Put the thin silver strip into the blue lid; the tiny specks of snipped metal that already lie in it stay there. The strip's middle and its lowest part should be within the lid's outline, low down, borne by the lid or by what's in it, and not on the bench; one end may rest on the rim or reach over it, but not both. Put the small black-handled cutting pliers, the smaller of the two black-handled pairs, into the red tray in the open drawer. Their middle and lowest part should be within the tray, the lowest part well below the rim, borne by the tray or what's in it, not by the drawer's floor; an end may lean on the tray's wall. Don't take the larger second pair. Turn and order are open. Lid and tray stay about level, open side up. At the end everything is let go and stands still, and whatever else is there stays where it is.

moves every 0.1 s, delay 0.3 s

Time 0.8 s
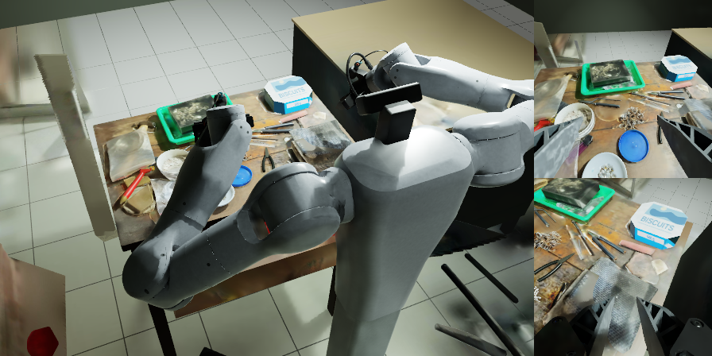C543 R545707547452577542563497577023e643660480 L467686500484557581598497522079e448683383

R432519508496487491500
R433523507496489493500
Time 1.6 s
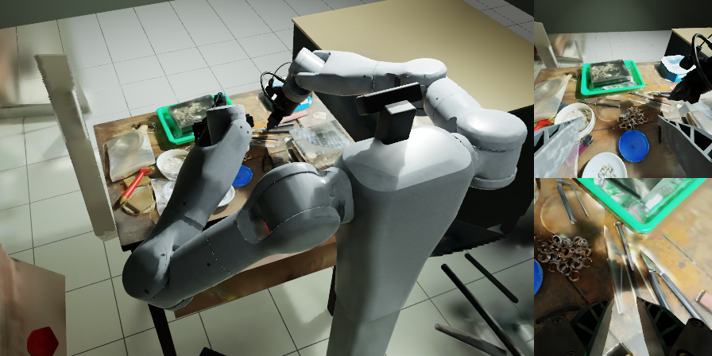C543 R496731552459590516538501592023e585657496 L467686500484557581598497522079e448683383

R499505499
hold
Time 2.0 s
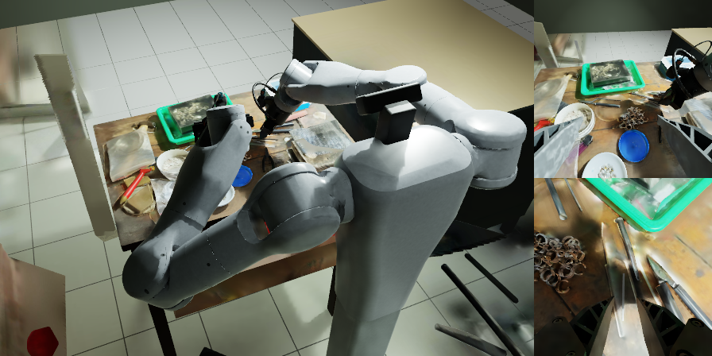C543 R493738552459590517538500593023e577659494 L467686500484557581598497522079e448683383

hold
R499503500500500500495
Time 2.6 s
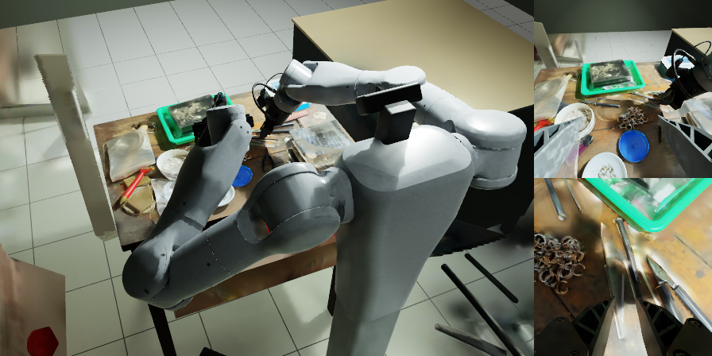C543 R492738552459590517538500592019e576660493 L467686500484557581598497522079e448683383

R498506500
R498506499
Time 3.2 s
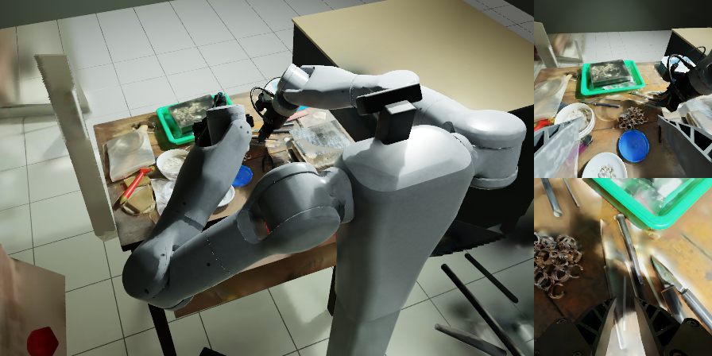C543 R491742552459590517538500593018e573661492 L467686500484557581598497522079e448683383

R500505499
R500505499
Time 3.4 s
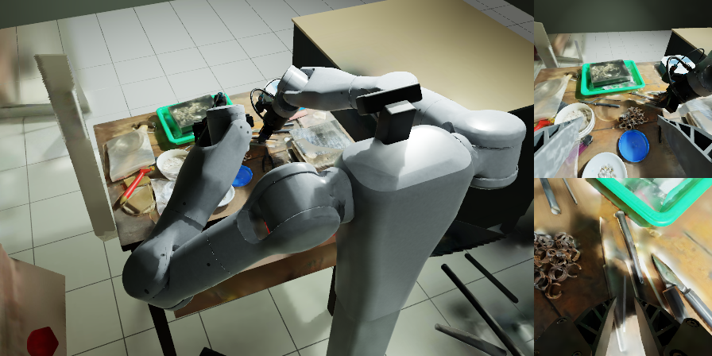C543 R491743552459590517538500593018e572662491 L467686500484557581598497522079e448683383

R500506499
R500500500
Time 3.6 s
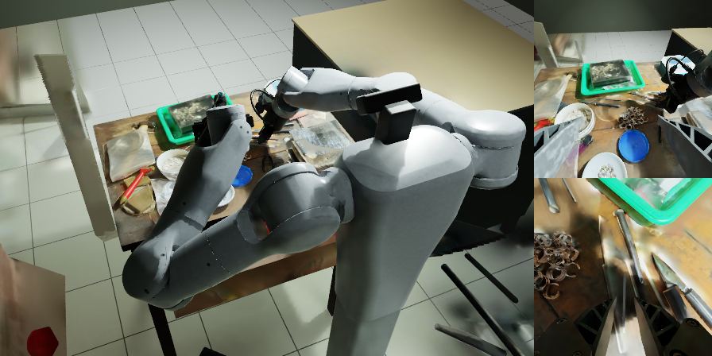C543 R491743553459590517538500593018e572662491 L467686500484557581598497522079e448683383

R500500500500500500500
hold
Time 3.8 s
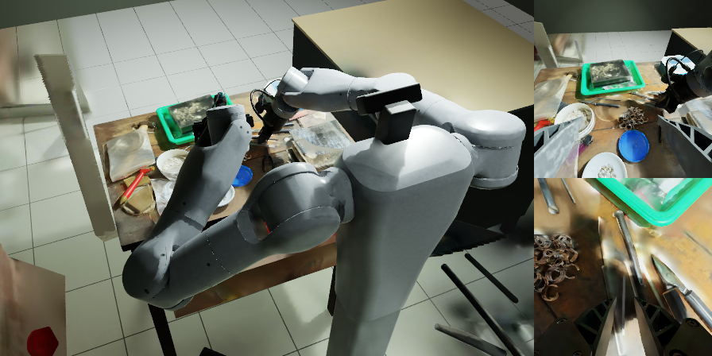C543 R491744553459590517538500592018e571662491 L467686500484557581598497522079e448683383

hold
hold
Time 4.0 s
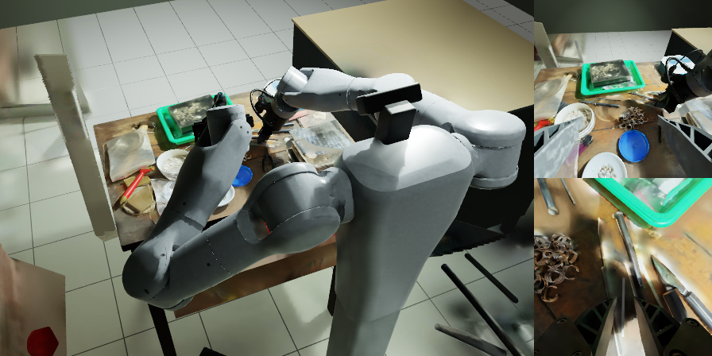C543 R490744553459590517538500593018e571663491 L467686500484557581598497522079e448683383

hold
R501501500500500500482
R501501500500500500482
R501501500500500500494
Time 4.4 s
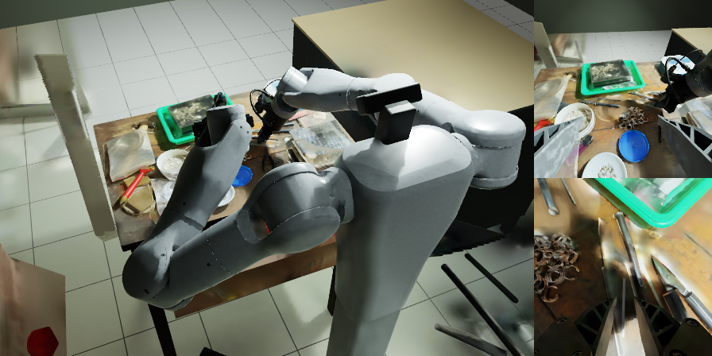C543 R490744553459589517538500593018e571663491 L467686500484557581598497522079e448683383

hold
hold
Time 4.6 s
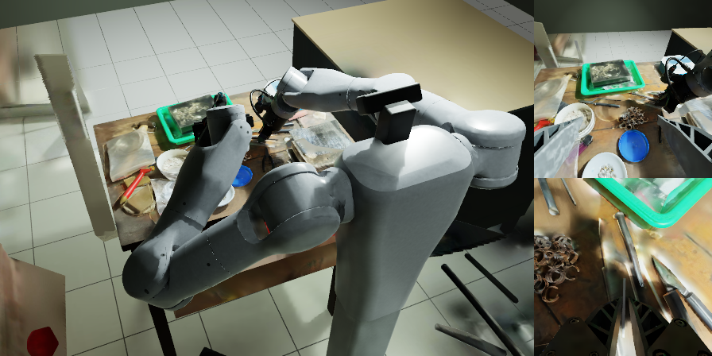C543 R490744553459589517538500593004e571663491 L467686500484557581598497522079e448683383

hold
hold
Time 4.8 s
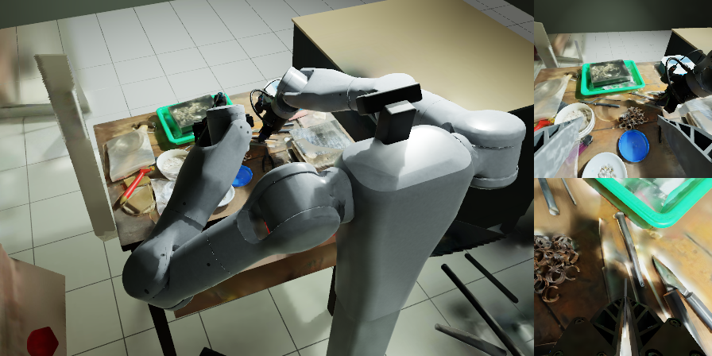C543 R490744553458589517538500593001e571663491 L467686500484557581598497522079e448683383

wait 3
R500493499
R500486499
R494473490500502500500
R488464481
R478472460499501502500
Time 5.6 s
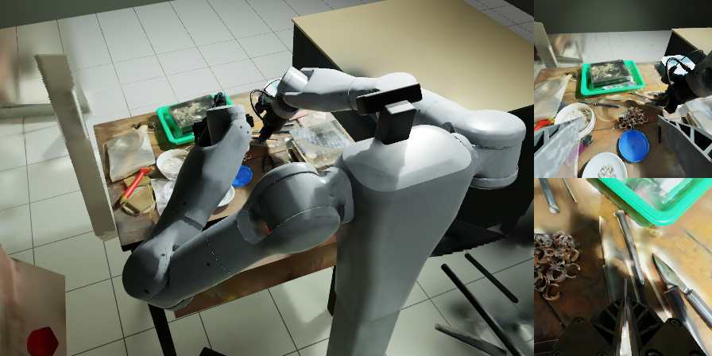C543 R491743552459590517538500593001e573662491 L467686500484557581598497522079e448683383

R474484448499502502500
R471495436499501501500e502507499
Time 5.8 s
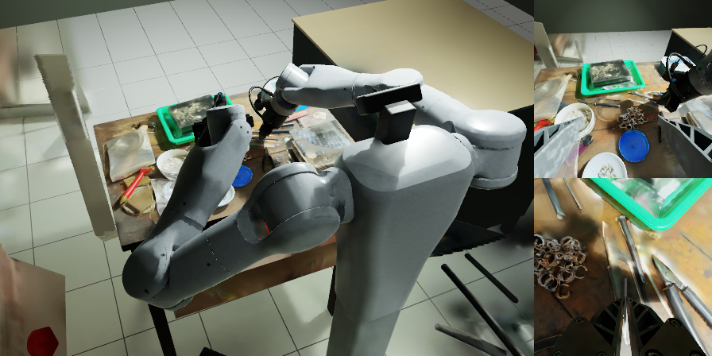C543 R490738550461590518540499592001e576660493 L467686500484557581598497522079e448683383

R471498436499501501500e494504497
R475503447
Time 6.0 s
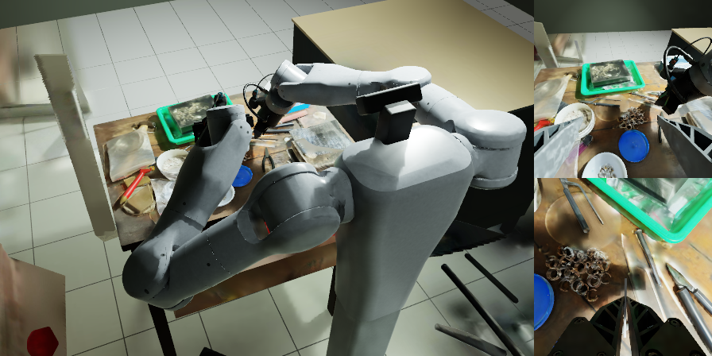C543 R486733542461590519543499590001e579660494 L467686500484557581598497522079e448683383

R476507452
R483509466
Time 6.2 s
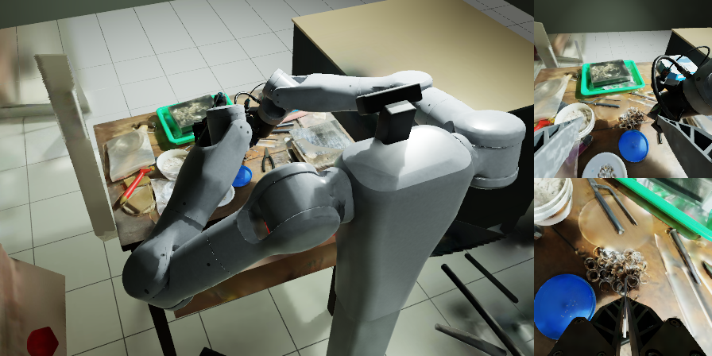C543 R481733529461590519545500589001e580662494 L467686500484557581598497522079e448683383

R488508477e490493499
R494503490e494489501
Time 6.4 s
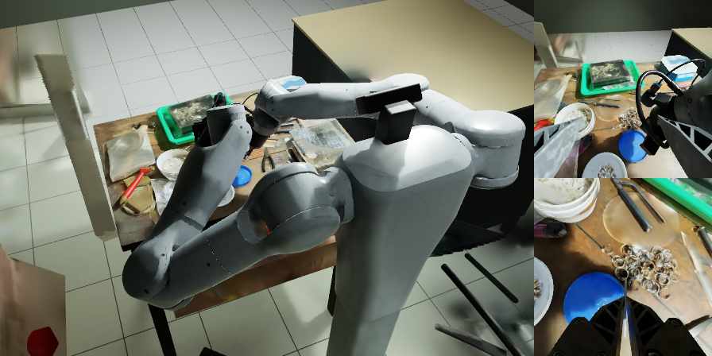C543 R476734520462590520545499589001e578664493 L467686500484557581598497522079e448683383

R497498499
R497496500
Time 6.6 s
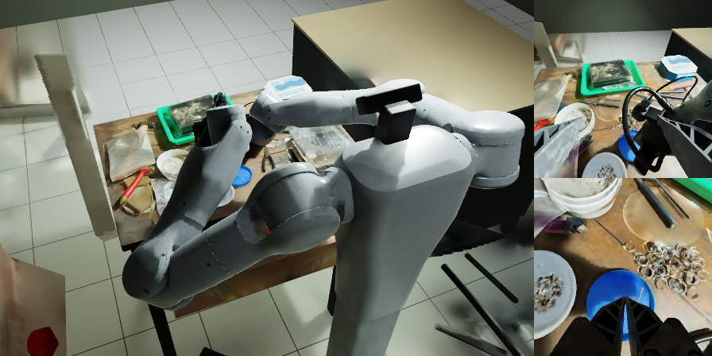C543 R474737513461590519545501590000e576666492 L467686500484557581598497522079e448683383

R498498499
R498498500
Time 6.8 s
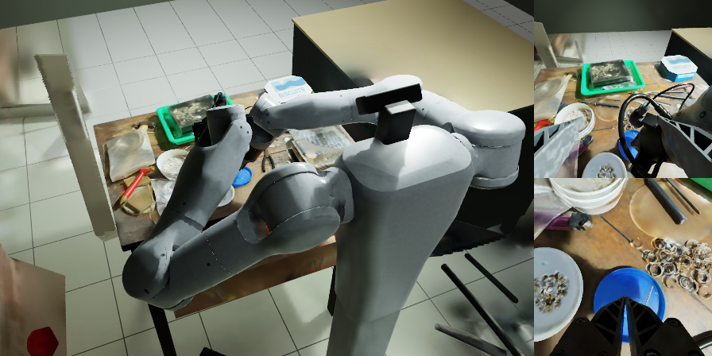C543 R473737512461590519544501590000e575664492 L467686500484557581598497522079e448683383

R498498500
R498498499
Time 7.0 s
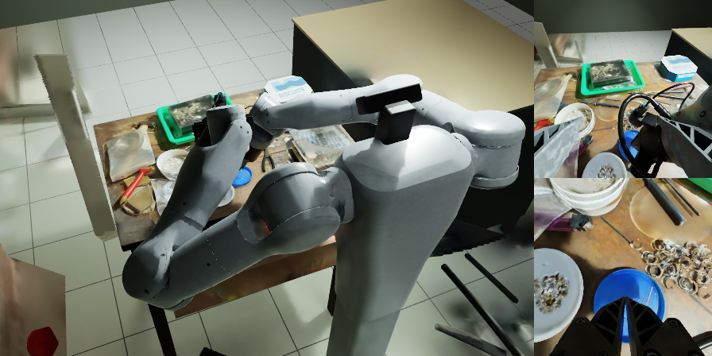C543 R473737512461590519544500590000e575664492 L467686500484557581598497522079e448683383

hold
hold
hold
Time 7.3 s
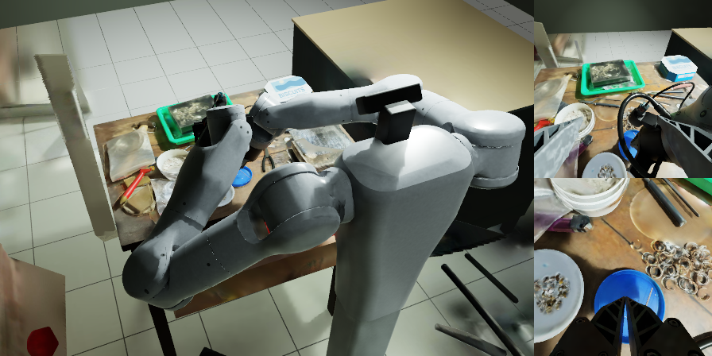C543 R473737512461590519544500590000e575663492 L467686500484557581598497522079e448683383

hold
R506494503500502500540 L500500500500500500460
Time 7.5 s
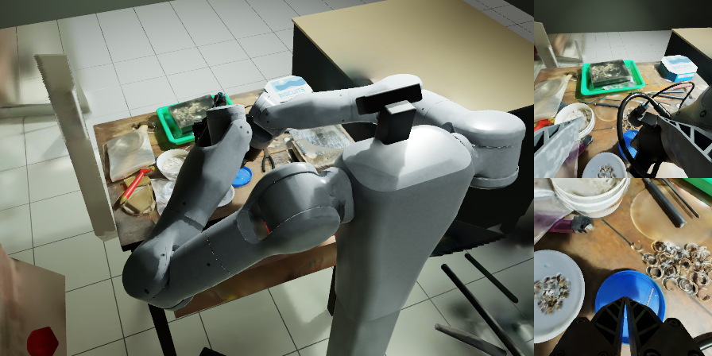C543 R473737512461590519544500590000e575663492 L467686500484557581598497522079e448683383

R513488505500503501540 L500500500500500500460
R528477513501505503540 L500500500500500500460e490483496
R541470519502506503540e546478516 L500500500500500500471e488478495
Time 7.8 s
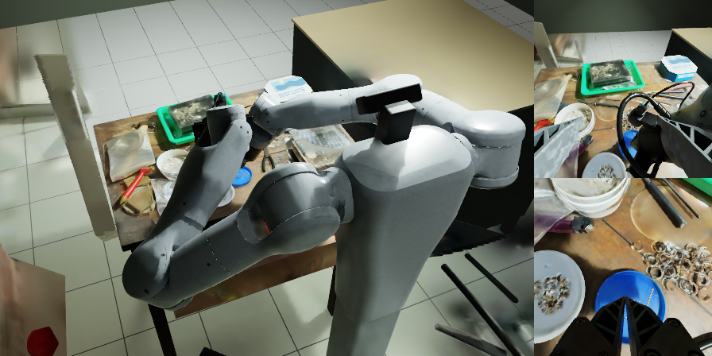C543 R473736512461590519544500590005e575663492 L467686500484557581598497522072e448683383

R553470524503507503535e556475514 L499505501496498500483
R561474527504508502520 L503510504493496496494
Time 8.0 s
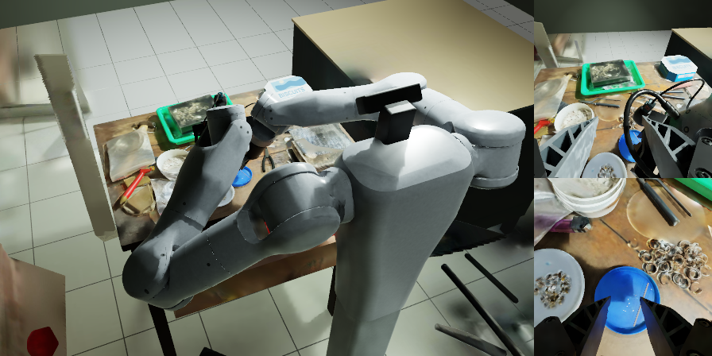C543 R476733512460590520546501589037e579662494 L467686500484557581598496522040e447682383

R565481524503508503506 L509517510487492492500
R565484523503508504500 L510523513481489489500e498492556
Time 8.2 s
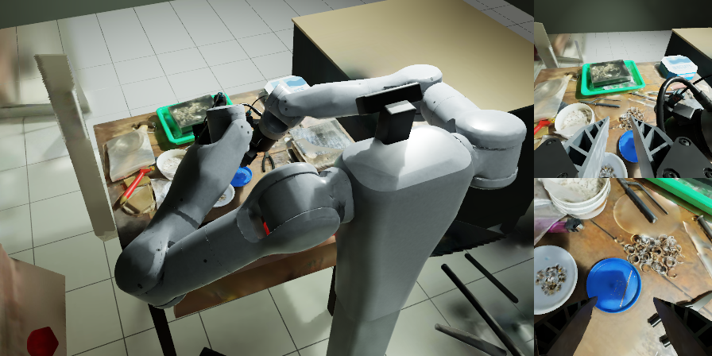C543 R484727515459588522550501587065e589659496 L466687499483558580597497523020e445679384

R566485524503509503500 L514525517478488487500e489465558
R566485524502509503500 L507527516476485489500
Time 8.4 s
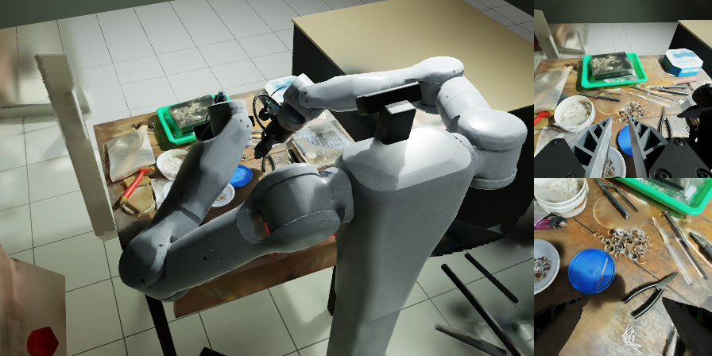C543 R496723520459587527554500584077e601655497 L467691500482565574596496527017e446680390

R566484523502508504500 L504528516476484490500
R567484523503509503500 L501528515475483490500
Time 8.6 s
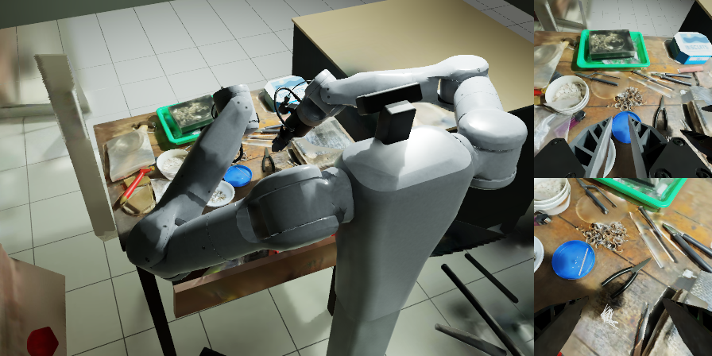C543 R509720523458586531558500581078e614654496 L471697503484577562593491535017e446678401

R567485523503509503500 L499529514475482490500
R565485522503509504500 L498530513475482490500
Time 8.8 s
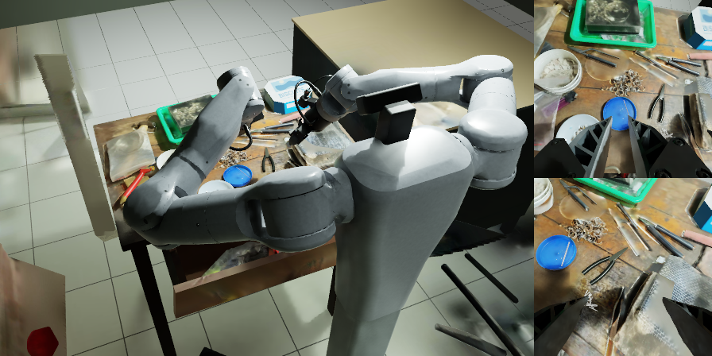C543 R522717527458584534562500578078e626652492 L475703506487589545589490545017e444669413

R559487520502509503500 L498537513481485492500
R551488517502507502500 L497543514488488496500
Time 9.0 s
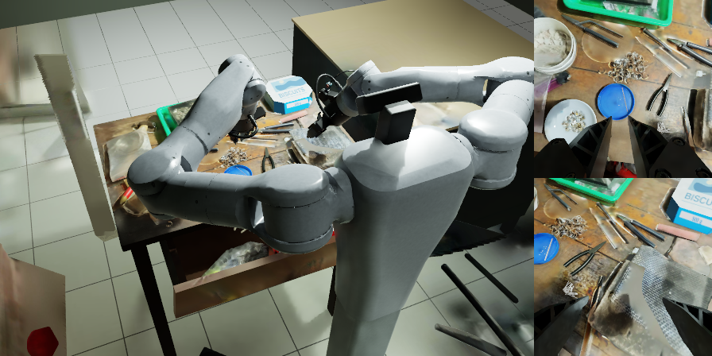C543 R534714531458582538566500575078e637650487 L478710508492596526583493555017e446660424

R536491512502505501500 L498546507493492498500e516509516
R525494508501504501500 L496544502497494499500e508508506
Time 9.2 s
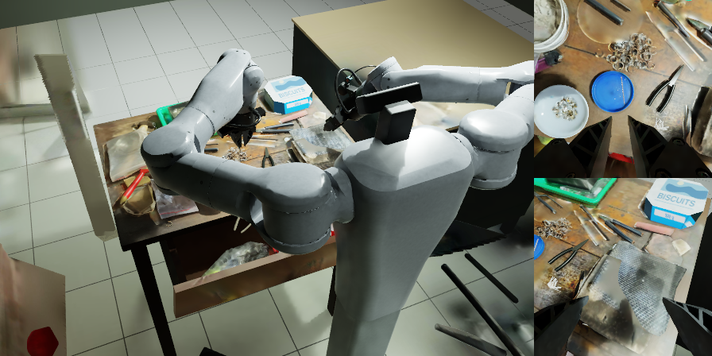C543 R546712535458581541571501571078e646649480 L480716511497600508578497563017e452656434

R511496503 L490531499499495501500
R505498502 L489521497500496501500
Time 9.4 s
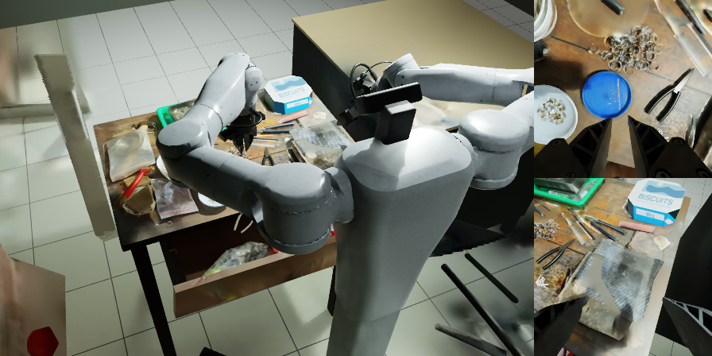C543 R555710538459580544573501568078e651648475 L481725514500600501575499566017e457657439

R501499501 L489510498500496501500
R501499501 L488505497500495501500
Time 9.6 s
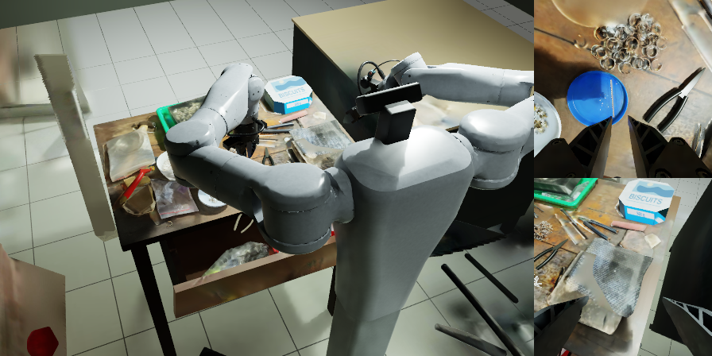C543 R559709539459579545575501567078e654647472 L482733515501600500574499567017e459659441

R501499501 L489501498500495501500
R501499501 L489501498500496501500
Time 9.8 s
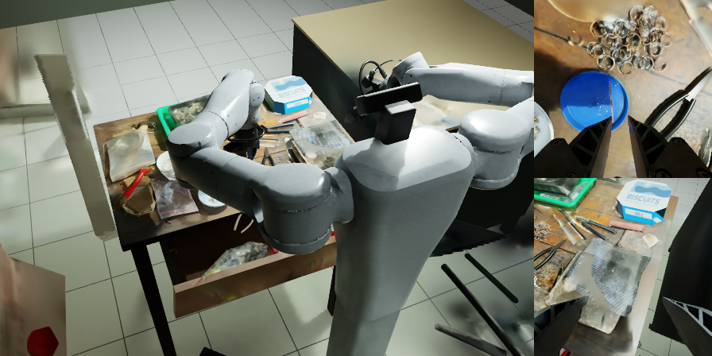C543 R559709539459579545575501566078e654647472 L482736515501600500575499567017e459660441

L488501498500496501500
L488501499500495501500
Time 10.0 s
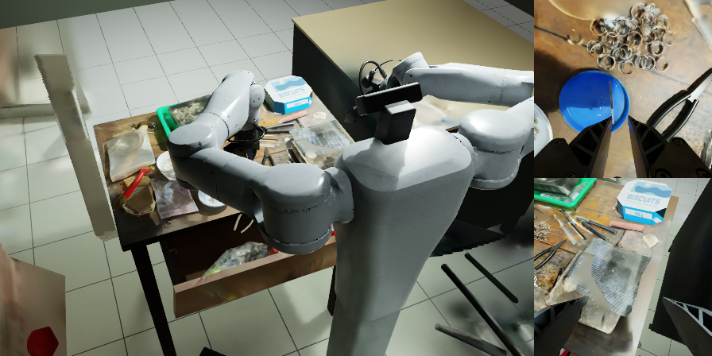C543 R559709539459579545575501566078e654647472 L483737515501600500574499567017e459661441

L491500499500496501500
L495499500
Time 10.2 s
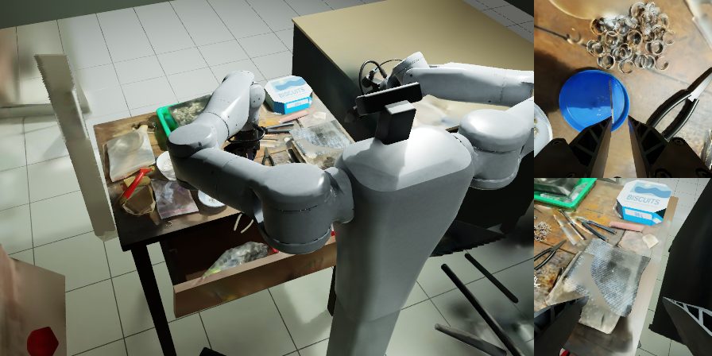C543 R559709539459579545575501566078e654647472 L482737515501600500574499567017e459661441

L497500500
hold
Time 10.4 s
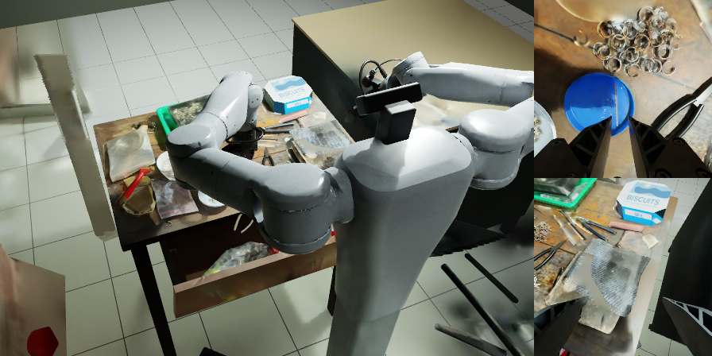C543 R559709539459579545575501566078e654647472 L481737515500600500573500569017e459660441

hold
hold
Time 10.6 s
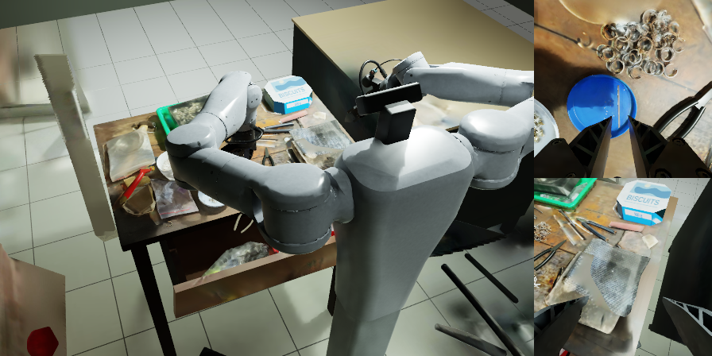C543 R559709539459579545575501566078e654647472 L480737515500600500572500569017e459660441

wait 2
L499502500
L498504501
L497505501
L499505501
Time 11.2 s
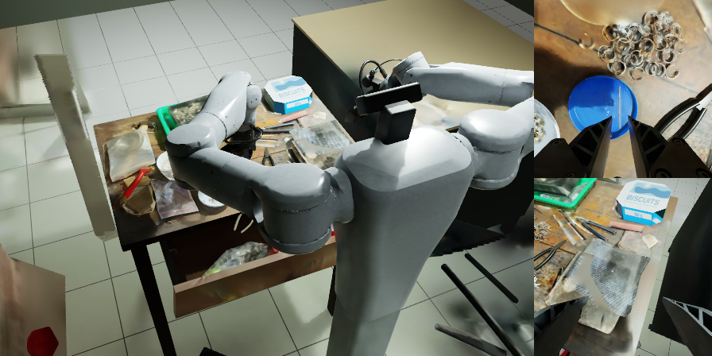C543 R560709539459579545575501566078e654647472 L480737515500600500572500570017e459660441

L501505501
L501506500
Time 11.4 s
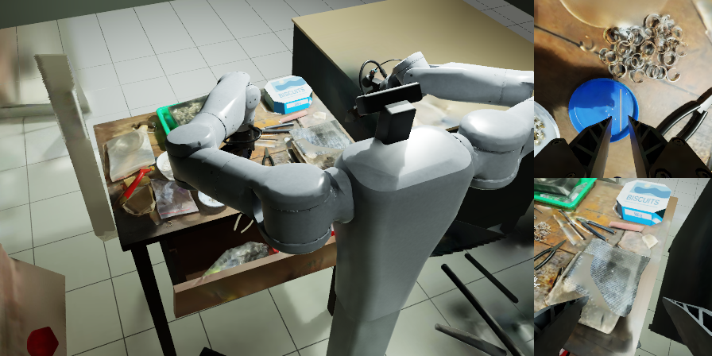C543 R560709539459579545575501566078e654647472 L479738515500600500571500570017e459660441

L501507500
L501506500
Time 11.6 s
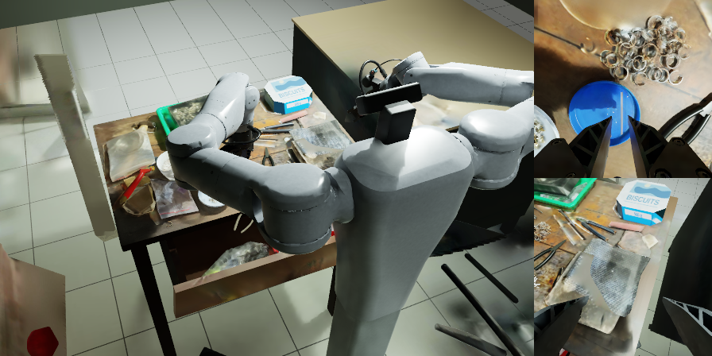C543 R560709539459579545575501566078e654647472 L478738515500600500571500570017e459660441

L502506500
L502506500
